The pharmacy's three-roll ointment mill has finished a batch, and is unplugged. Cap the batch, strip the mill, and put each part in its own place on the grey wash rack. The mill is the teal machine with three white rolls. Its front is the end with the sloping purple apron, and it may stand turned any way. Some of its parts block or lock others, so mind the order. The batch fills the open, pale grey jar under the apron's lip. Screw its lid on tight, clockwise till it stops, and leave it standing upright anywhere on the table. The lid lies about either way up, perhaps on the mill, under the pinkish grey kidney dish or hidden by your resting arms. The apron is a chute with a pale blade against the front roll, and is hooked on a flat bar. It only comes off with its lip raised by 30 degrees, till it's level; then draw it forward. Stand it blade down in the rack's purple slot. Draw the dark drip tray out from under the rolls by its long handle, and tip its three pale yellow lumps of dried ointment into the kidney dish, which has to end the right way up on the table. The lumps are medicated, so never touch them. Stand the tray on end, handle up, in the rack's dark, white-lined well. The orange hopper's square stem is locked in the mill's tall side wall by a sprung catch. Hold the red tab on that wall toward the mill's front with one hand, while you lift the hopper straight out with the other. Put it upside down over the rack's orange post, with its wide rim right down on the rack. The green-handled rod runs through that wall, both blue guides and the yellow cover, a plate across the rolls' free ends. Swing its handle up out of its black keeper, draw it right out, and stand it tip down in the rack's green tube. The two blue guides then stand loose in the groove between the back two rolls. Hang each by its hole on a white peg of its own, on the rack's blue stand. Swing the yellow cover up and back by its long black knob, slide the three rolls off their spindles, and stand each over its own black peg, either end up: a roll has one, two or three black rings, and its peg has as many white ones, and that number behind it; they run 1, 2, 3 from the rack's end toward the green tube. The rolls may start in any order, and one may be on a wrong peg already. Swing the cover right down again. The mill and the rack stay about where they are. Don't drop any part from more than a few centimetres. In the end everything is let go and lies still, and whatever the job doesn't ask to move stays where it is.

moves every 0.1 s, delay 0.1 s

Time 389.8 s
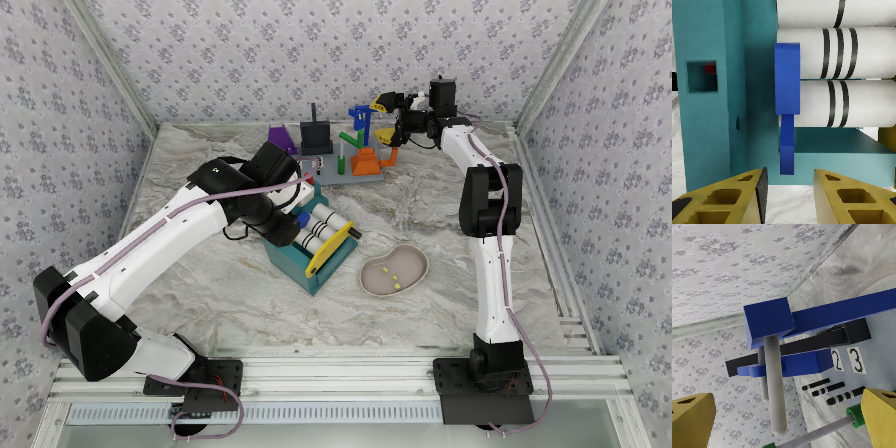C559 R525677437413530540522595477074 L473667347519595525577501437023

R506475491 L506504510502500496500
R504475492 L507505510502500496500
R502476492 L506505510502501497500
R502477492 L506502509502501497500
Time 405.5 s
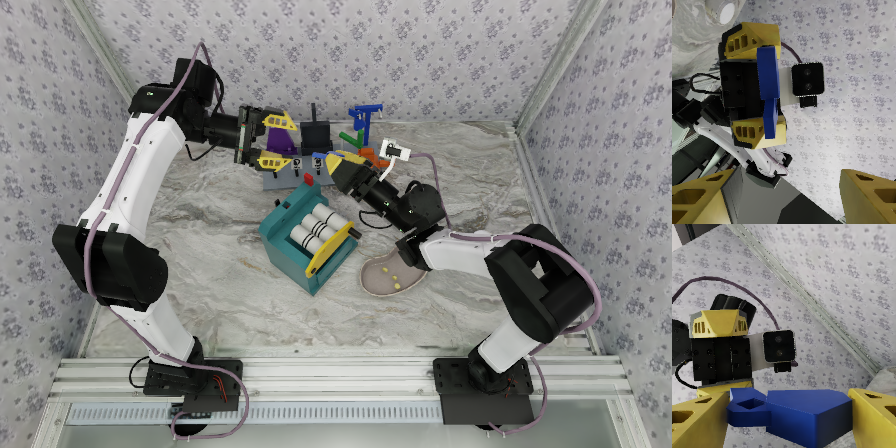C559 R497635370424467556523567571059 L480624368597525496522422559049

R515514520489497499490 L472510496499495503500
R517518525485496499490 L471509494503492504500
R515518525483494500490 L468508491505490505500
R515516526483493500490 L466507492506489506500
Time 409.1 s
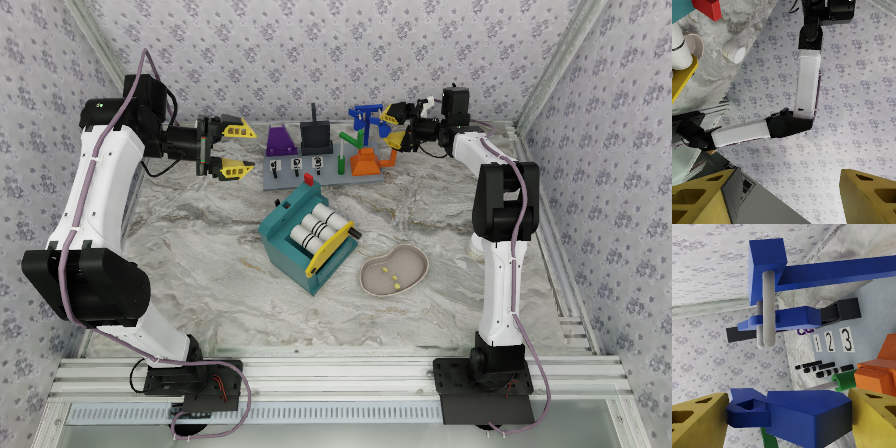C559 R530676429411527538523596485059 L464627366594531512519419556049

R498502500498498501490
R498502500498498501490
R498503500
R498503499
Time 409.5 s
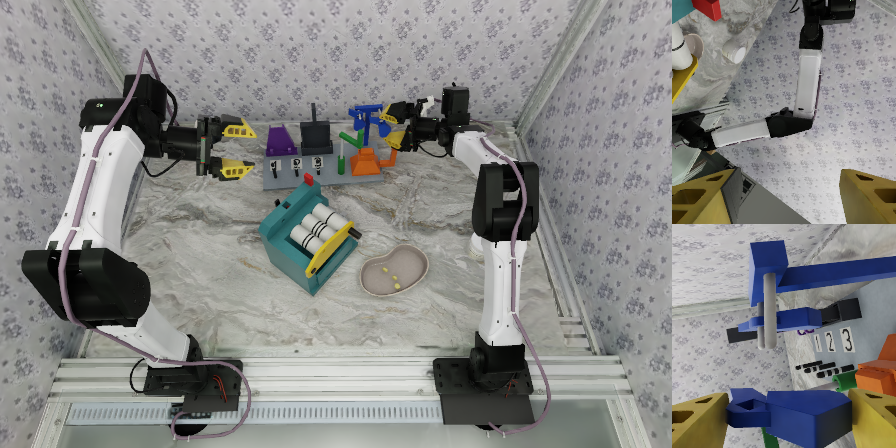C559 R530676430411527537523596484059 L464627366594531512519419556049

R499502498
hold
hold
hold
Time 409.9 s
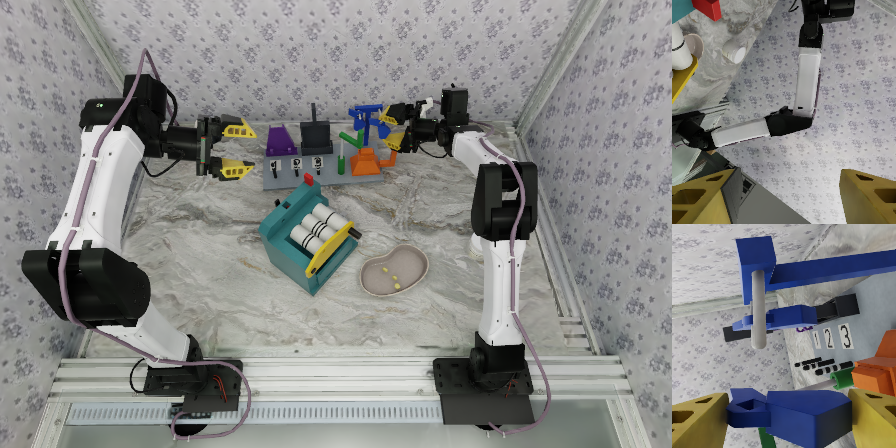C559 R529677429411527536522596483059 L464627366594531512519419556049

hold
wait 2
R501501504
R501501507
R501502507
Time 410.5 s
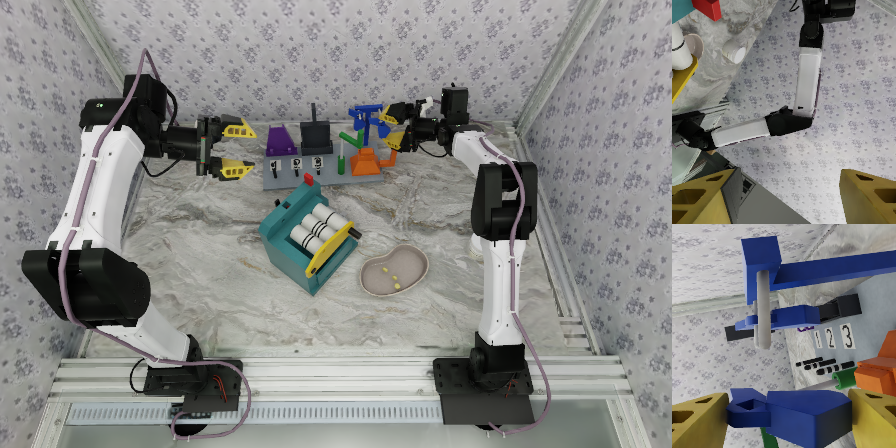C559 R529676430410527536522596483059 L464627366594531512519419556049

R501504506
R501504506
R501504506500501500490
R502504506
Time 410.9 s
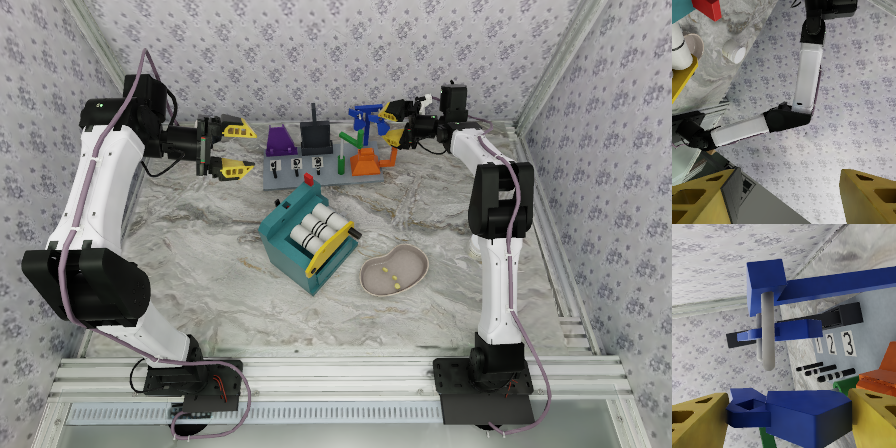C559 R529677432410526536522596484059 L464627366594531512519419556049

R502504507
R502503507
R502502505
R503502502
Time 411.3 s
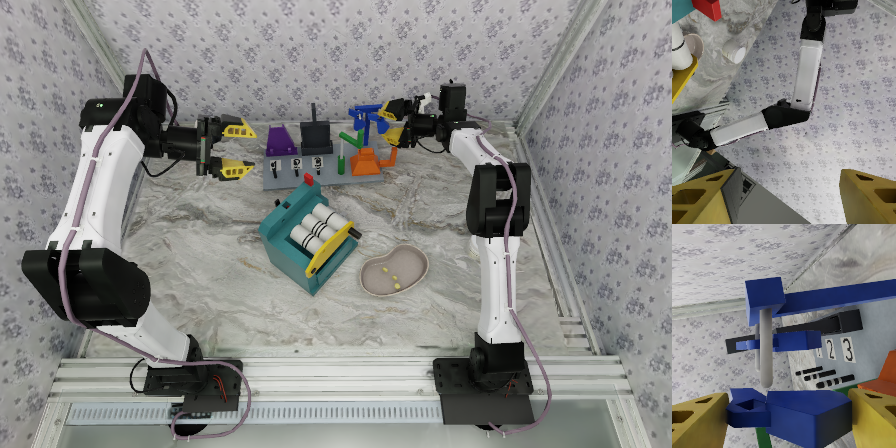C559 R529677434410526536522596485059 L464627366594531512519419556049

R502501501
R502501501
R503502501
R503502501
R502501501
R502501501
R502501501
R502501501
R502501501
R502501501
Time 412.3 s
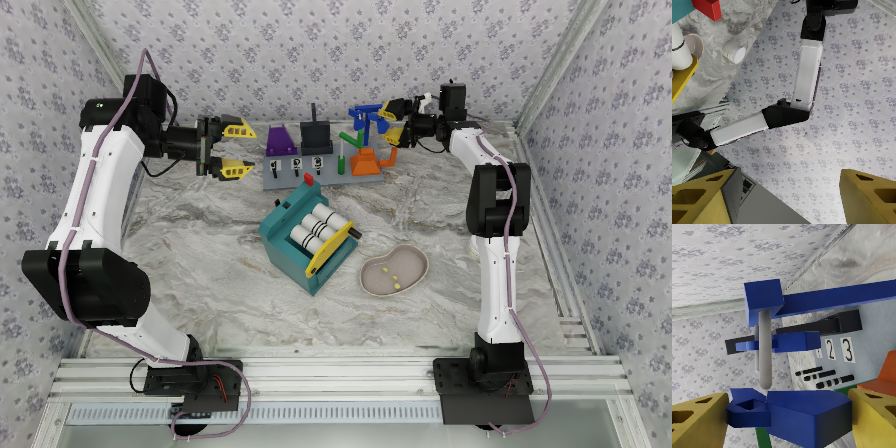C559 R529678434410526536522596485059 L464627366594531512519419556049

hold
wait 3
R501502503500502498490
R503504505500504497490
R503503505500504497490
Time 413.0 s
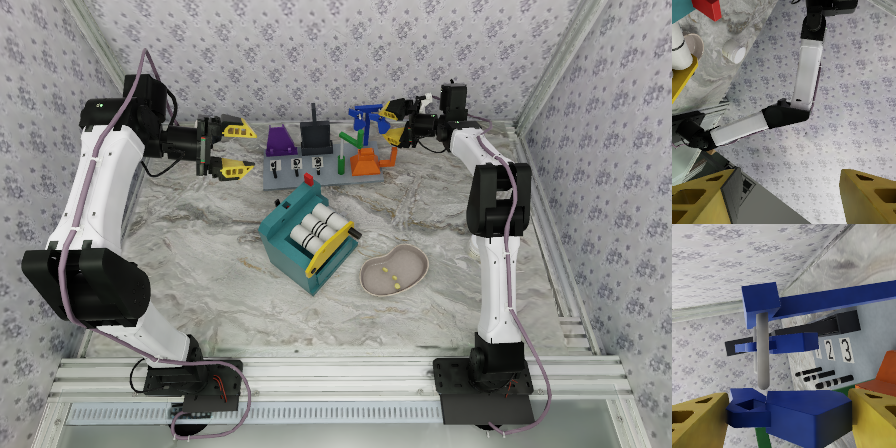C559 R530678434411527537522596483059 L464627366594531512519419556049

R504503507501504497490
R504503507501505497490
R504502507501504497490
R504502507502505496490
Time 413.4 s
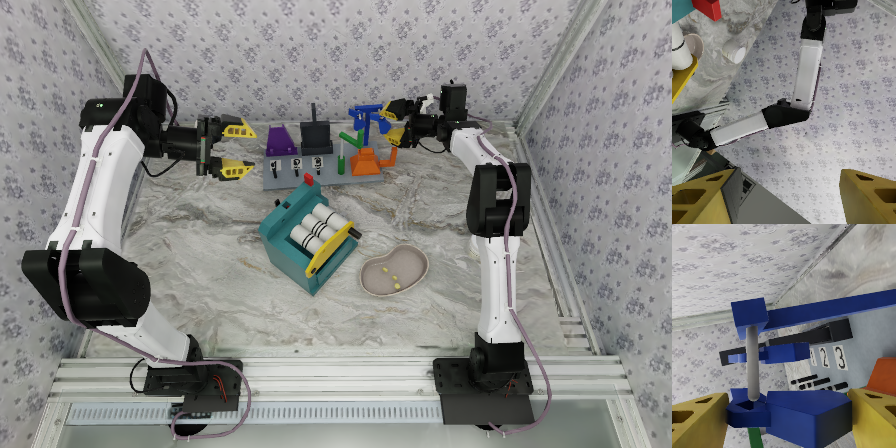C559 R531679436413529540524595482059 L464627366594531512519419556049

R504503508502505496490
R504502507502504497490
R503501506502504497490
R503501506502503497490
R503501506502503497490
R503501506502503497490
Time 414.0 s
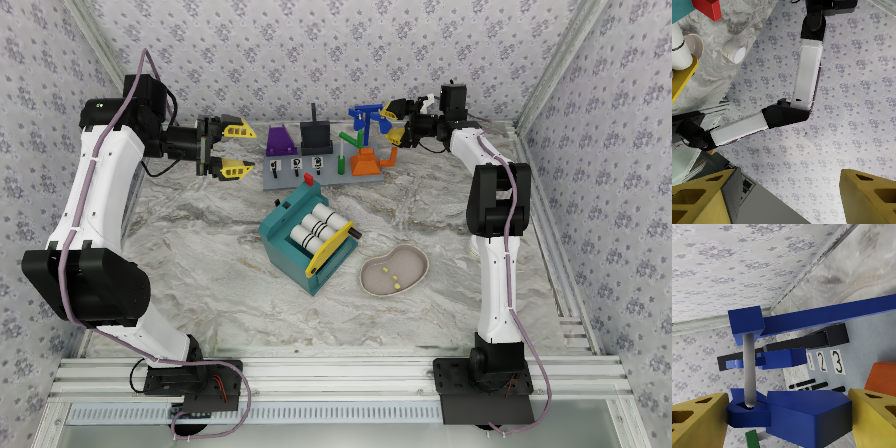C559 R531679436414530541525595482059 L464627366594531512519419556049

R503502505502503497490
R503502505502503498490
R503502504502502498490
R503502503
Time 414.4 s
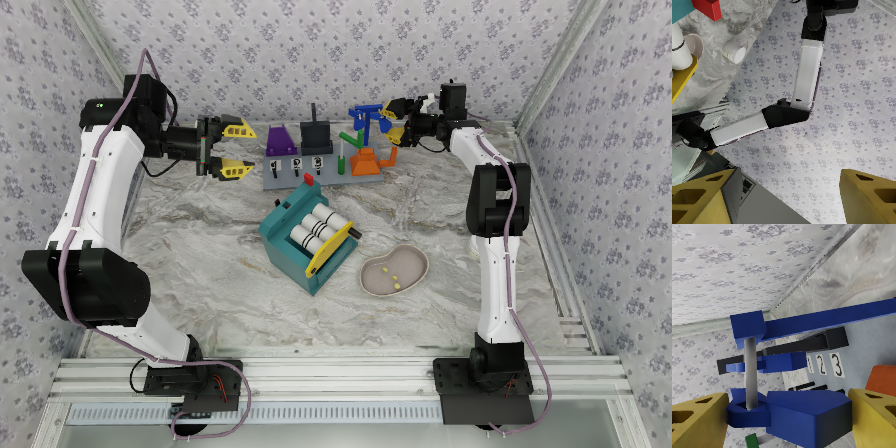C559 R531680437415531542525595482059 L464627366594531512519419556049

R502501503
R502501502
R502501502
R502501501
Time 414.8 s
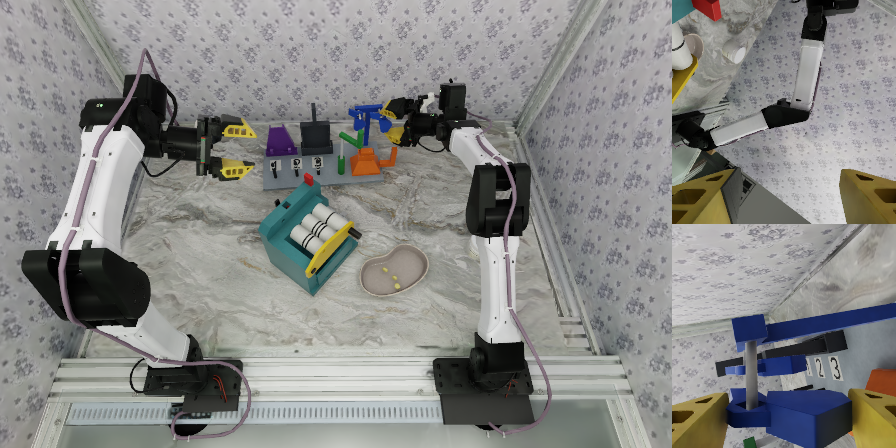C559 R531680437415531543526595483059 L464627366594531512519419556049

R502501501
R502501501
R502501501
R502501501
R502501501
R502501501
R502501501
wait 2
R500501503
R498501505
R497501506
R497501506
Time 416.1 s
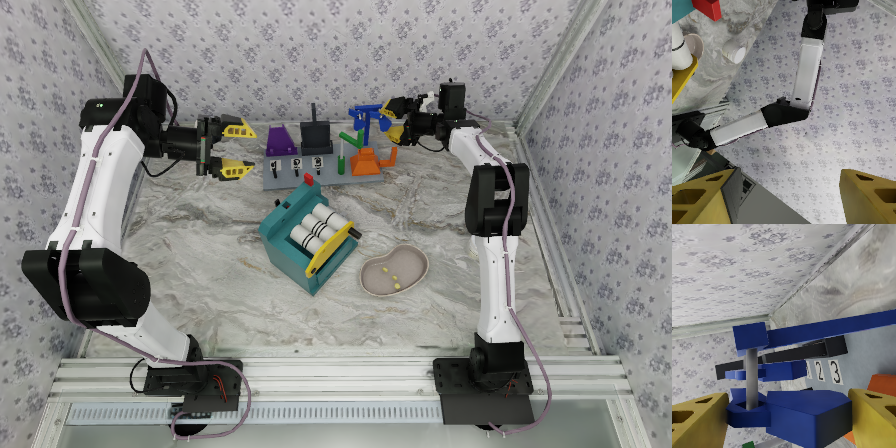C559 R531680439416531544526595484059 L464627366594531512519419556049

R497501506
R497500503497499501490
R497500499496499501490
R497499496496499501490
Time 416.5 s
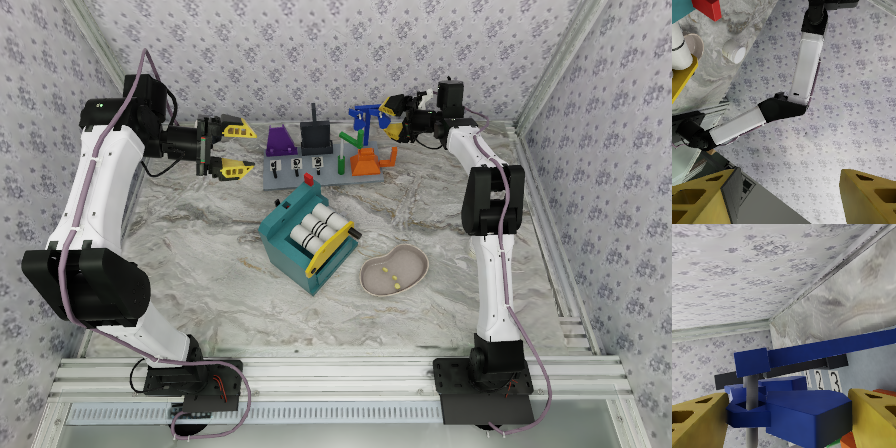C559 R531680442416530545527595486059 L464627366594531512519419556049

R497499495496499501490
R497499495496499501490
R497499495496499501490
R497499495496499501490
R497499495496499501490
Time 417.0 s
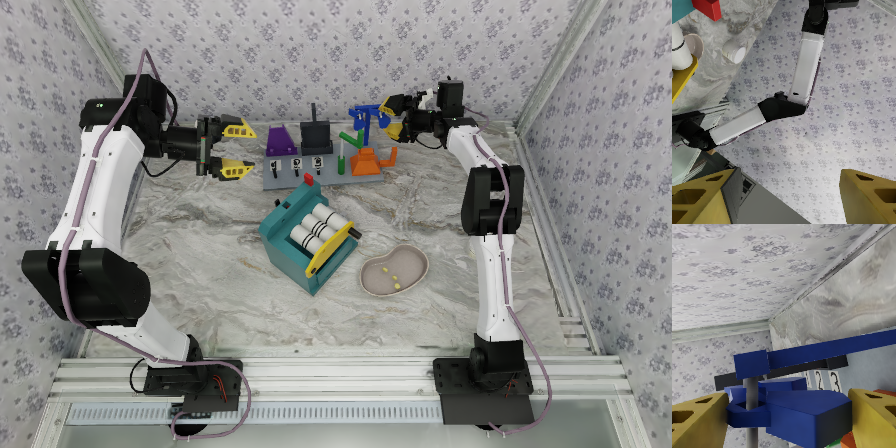C559 R531680442416531545527595485059 L464627366594531512519419556049

R498499495497499501490
R498499496
R498499496
R498499496
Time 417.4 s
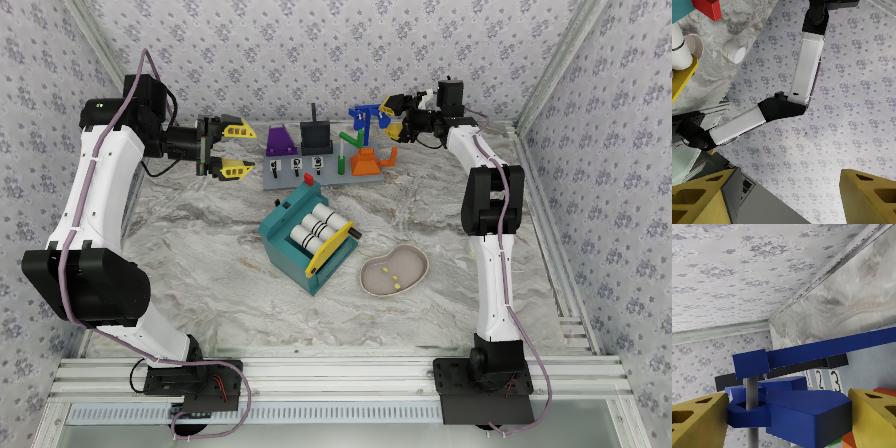C559 R531680442416531545527595484059 L464627366594531512519419556049

R498500497
R498500497
R499500497
R499500497
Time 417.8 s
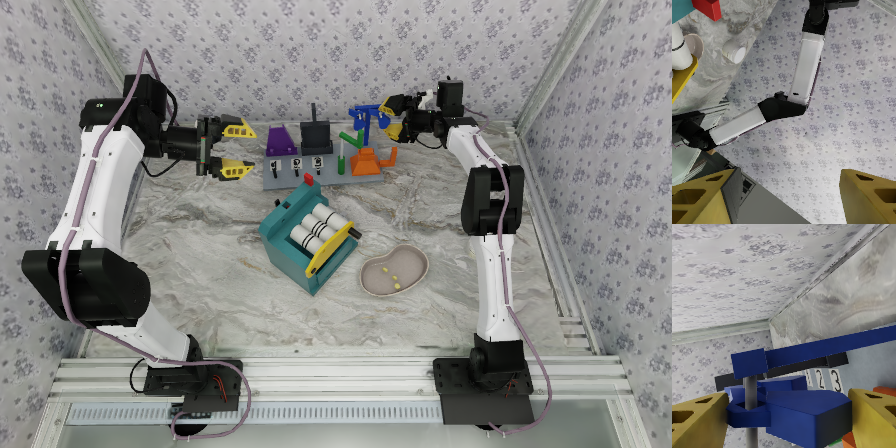C559 R531681441416531544526595483059 L464627366594531512519419556049

R499499498
R499499498
R499499498
R500499499
R500498499
R500498499
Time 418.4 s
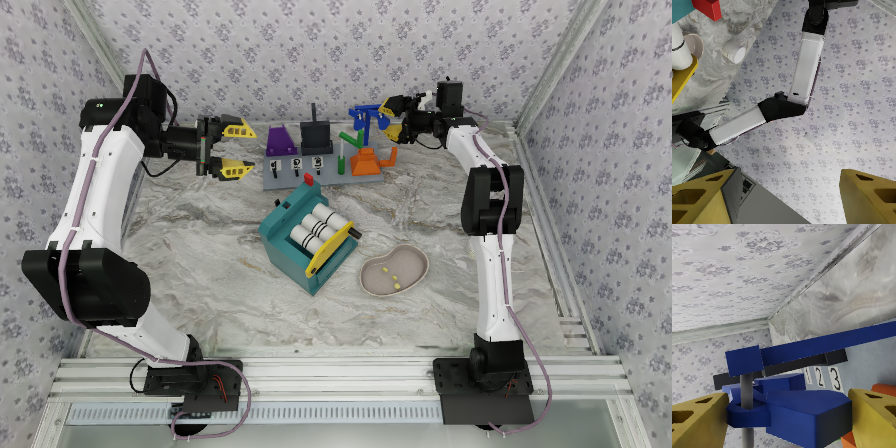C559 R531681441416532544526595482059 L464627366594531512519419556049

R500498499
R500498500
R500498501
R500498501
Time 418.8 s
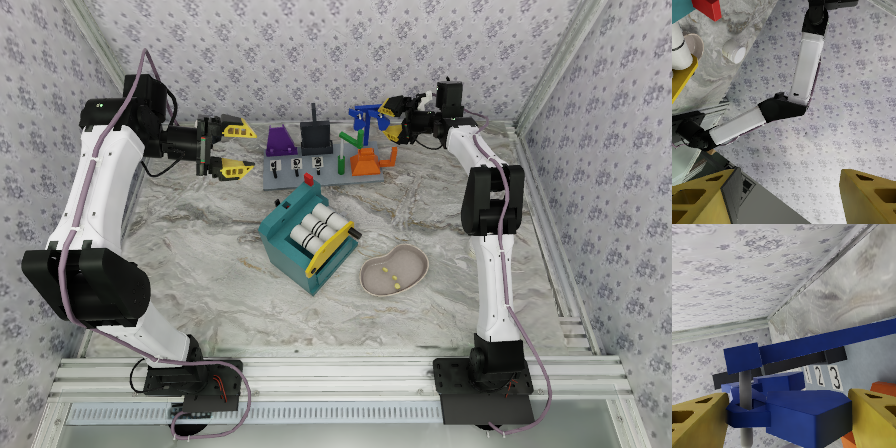C559 R531681441416532543526595482059 L464627366594531512519419556049

R500498501501500500517
R500498501501500500517
R500498501501500500515
R499494502503499500500
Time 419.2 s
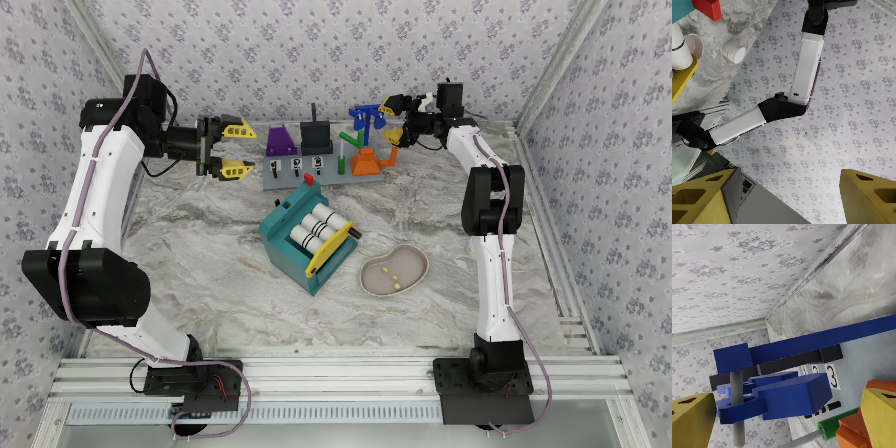C559 R532682440416533543527594479074 L464627366594531512519419556049

R497493502504499501500
R496493502504499501500
R503489499504499501500
R510486497504499501500
R515483494504499501500
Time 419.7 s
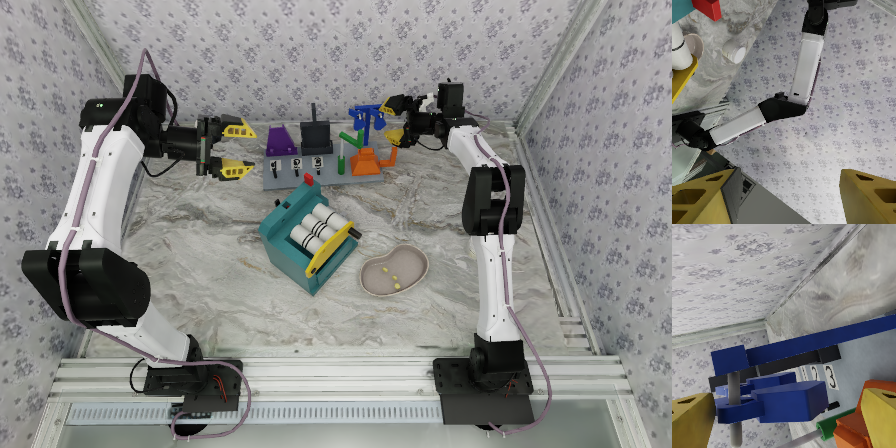C559 R532682441416533544527594479074 L464627366594531512519419556049

R519479491503499500500
R521475489504498500500
R519470487504497500500
R511468478505494499482
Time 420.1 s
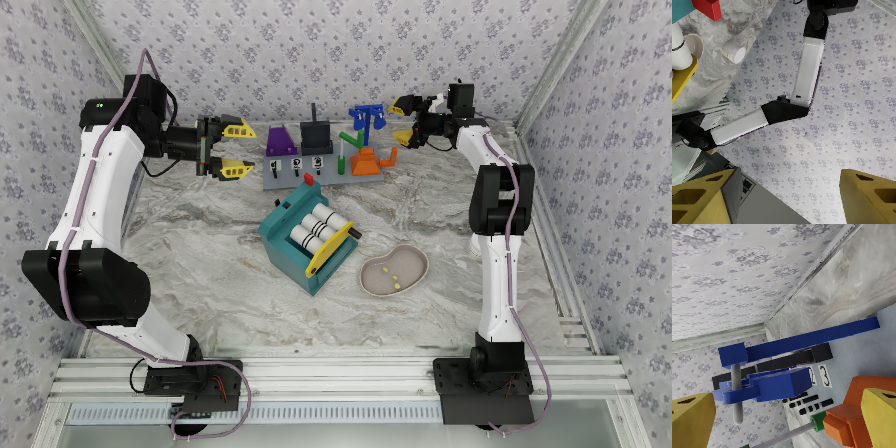C559 R539681440418534546526594478074 L464627366594531512519419556049

R505469471505492498482
R497475459504488497490
R492479452503486496500
R491485452503485496500
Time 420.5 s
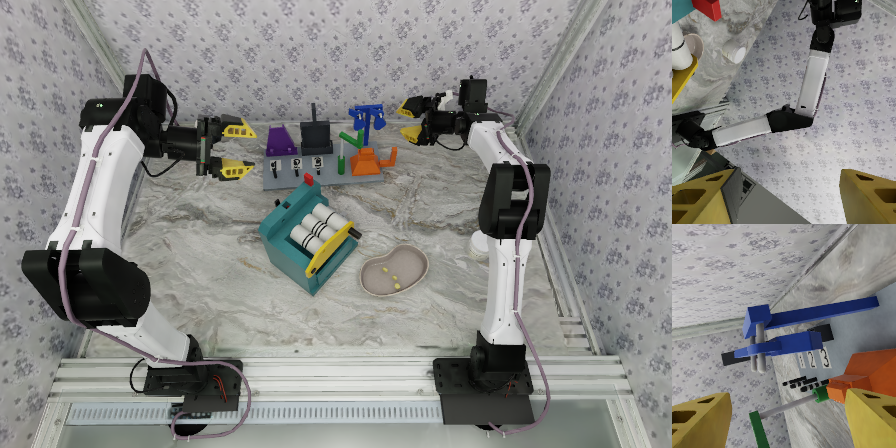C559 R541675432417536542530593481057 L464627366594531512519419556049

R489491450503484498500
R487495448503483499500
R485499446502482500500
R484497445503482500500
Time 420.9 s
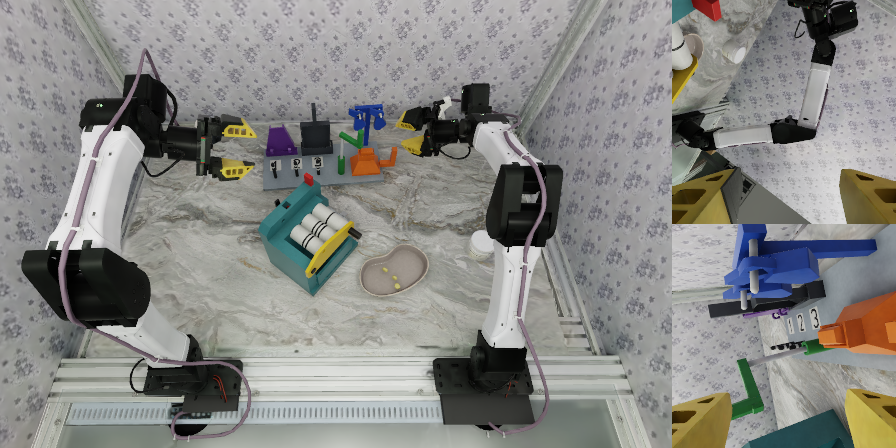C559 R540675417414540531537592486057 L464627366594531512519419556049

R483494445504482501500
R483493444505482502500
R481491444506482503500
R479491443507482504500
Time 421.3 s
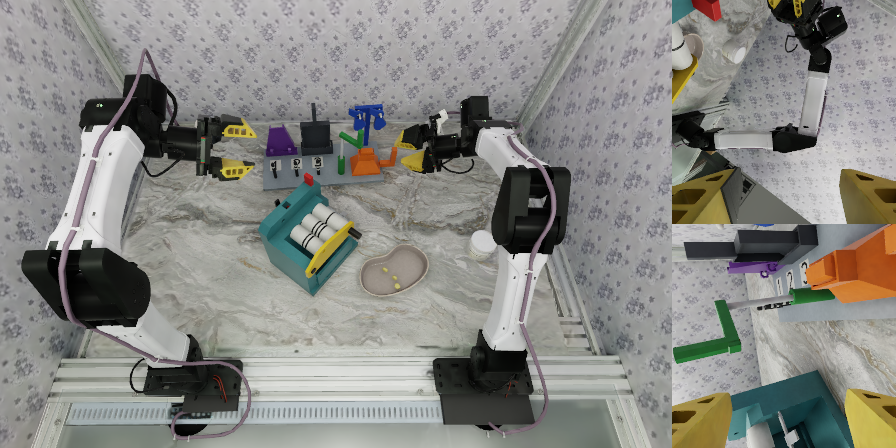C559 R538677405412541522540591492057 L464627366594531512519419556049

R479491443507482505500
R480489444508482505500
R481488444509483506500
R482488444508484506500
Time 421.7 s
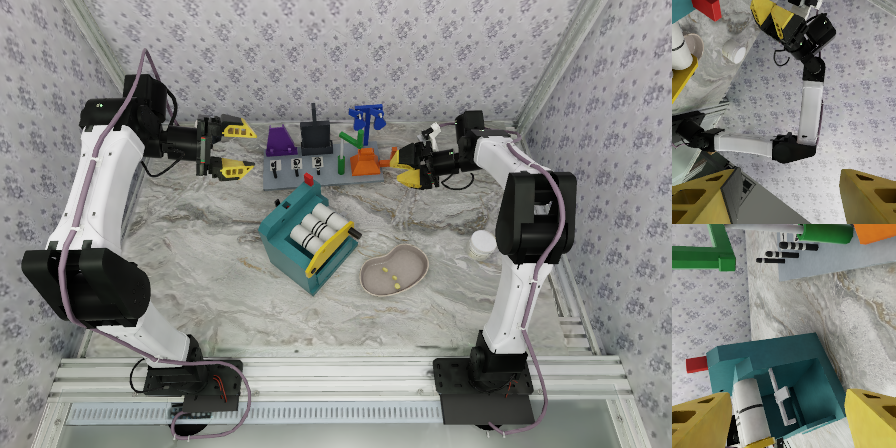C559 R534677391409540512541591503057 L464627366594531512519419556049

R483487444508484507500
R483487445508485507500
R484488445508485508500
R484489443506486509500
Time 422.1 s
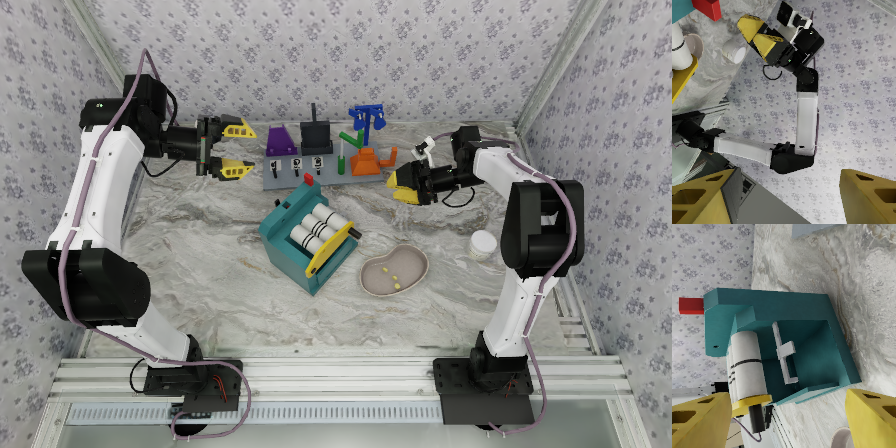C559 R530677374408538502538591517057 L464627366594531512519419556049

R485488445505487510500
R486489448504488510500
R488488463502491509500
R487490469501492508500
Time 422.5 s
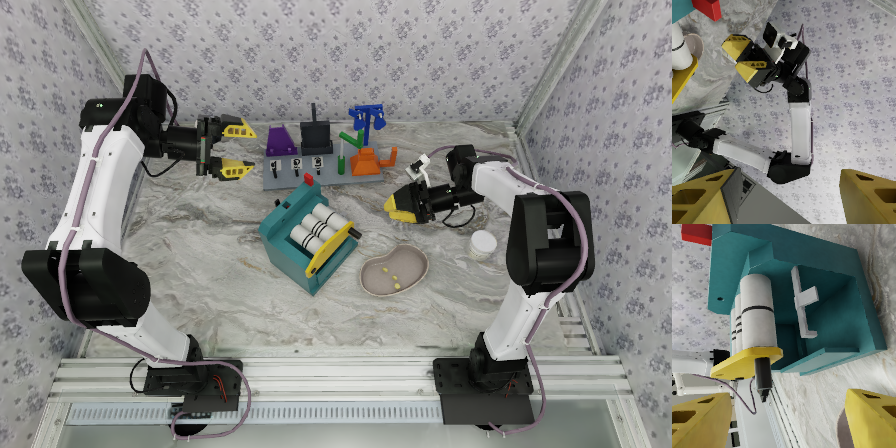C559 R528677362407535495533591526057 L464627366594531512519419556049

R486492472500493508500
R486494470499494507500
R487493475499495507500
R487493484500496506500
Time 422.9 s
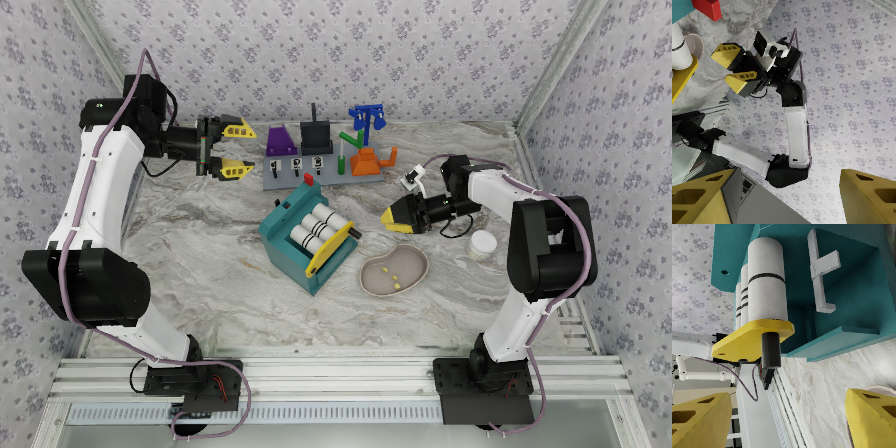C559 R525678354406533490529591528057 L464627366594531512519419556049

R487494491500497506500
R486495493500498505500
R486496493498498505500
R487495494498498504500
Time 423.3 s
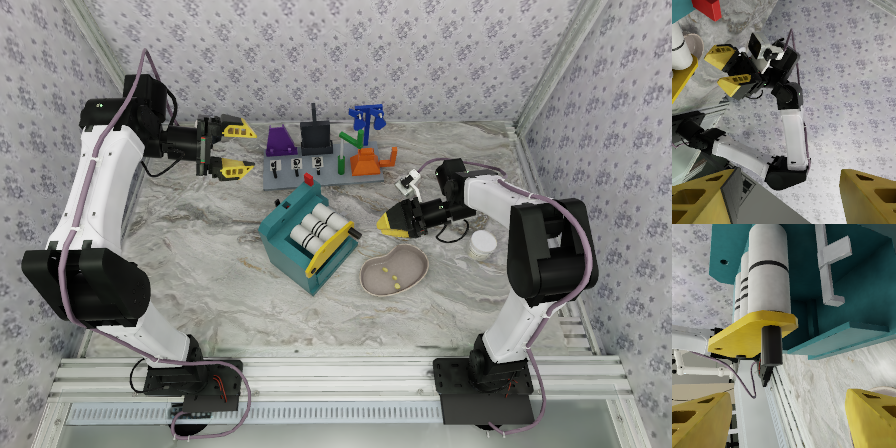C559 R523679353406533489528591530057 L464627366594531512519419556049

R487495495498498504500
R489496494498499504500
R492495493497499504500
R494493494498499504500
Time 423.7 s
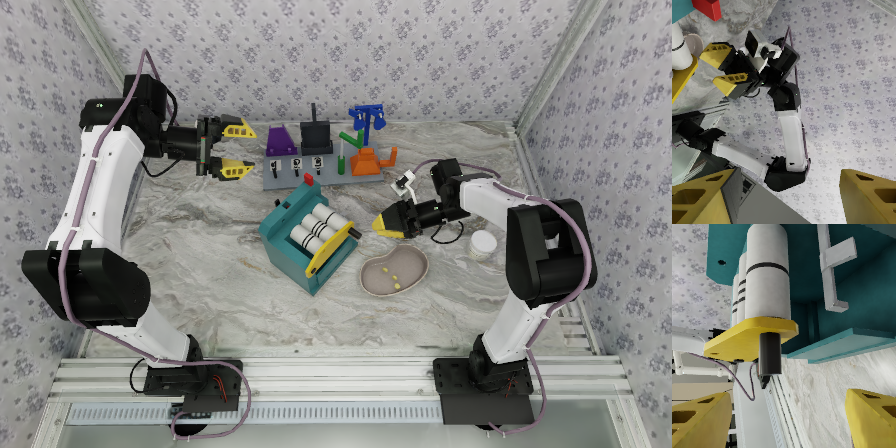C559 R521680353406533489528591530057 L464627366594531512519419556049

R494491495498498504500
R494492494498498504500
R495492494498498504500
R495492495499499503500
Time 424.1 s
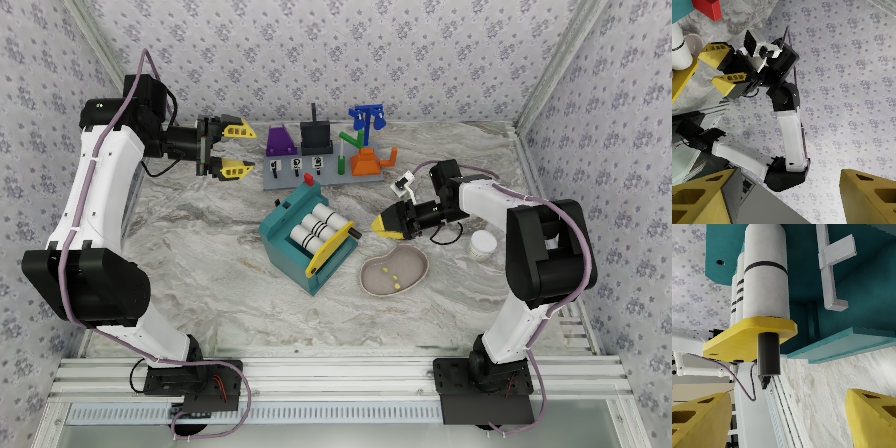C559 R520680353406532488528591530057 L464627366594531512519419556049

R497493496499499503500
R498495497
R499499498
hold
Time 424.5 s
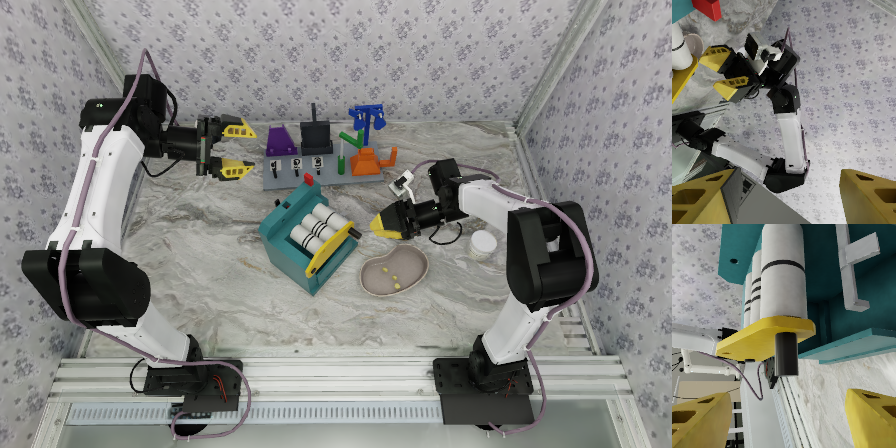C559 R519678352405529487525592530057 L464627366594531512519419556049

R500502499
R500502500
R501502500
R500502500
R500502500
R500502500
R501502500
R500502500
R499503499
R497503499
R495503499
R495502501
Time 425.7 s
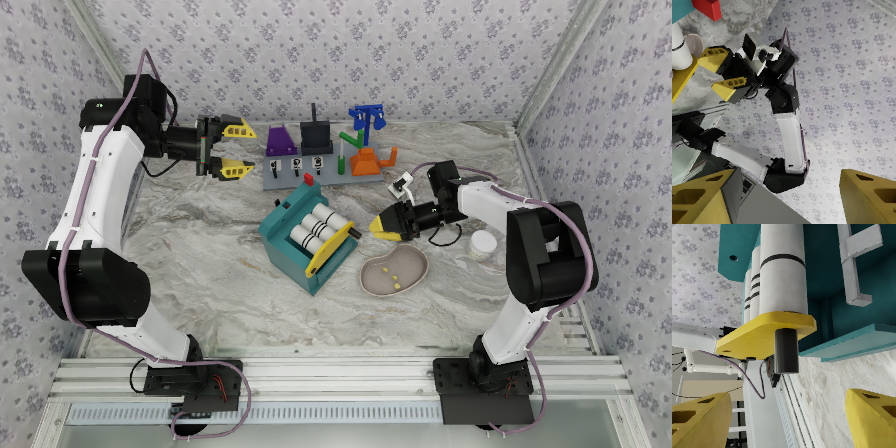C559 R519679351405529486524593528057 L464627366594531512519419556049

R495501502
R495500502
R495500502
R494499502
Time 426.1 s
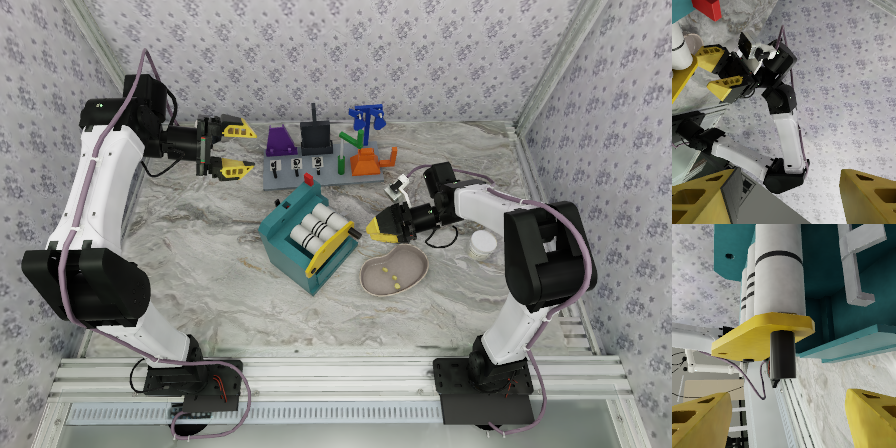C559 R517680350405529486524593527057 L464627366594531512519419556049

R495498503
R495497503
R495497502503501499500
R494497502503501499500
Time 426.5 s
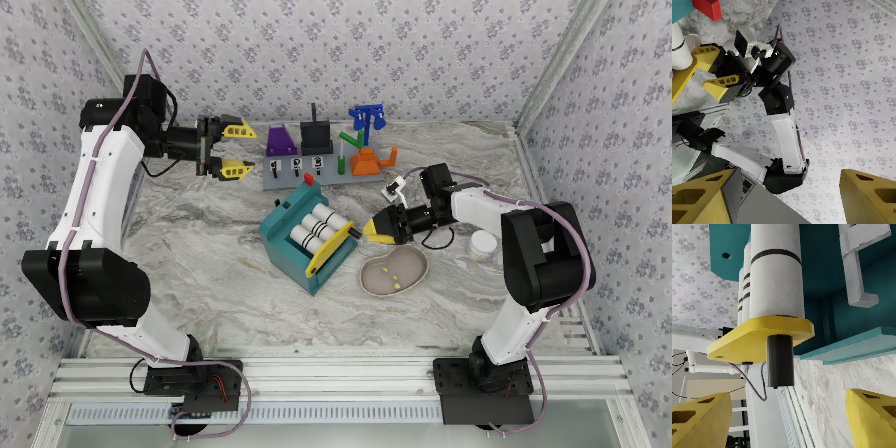C559 R515680350405528485524593526057 L464627366594531512519419556049

R494497502503501499500
R495498504503501499500
R495498504504501499500
R495499504504501498500
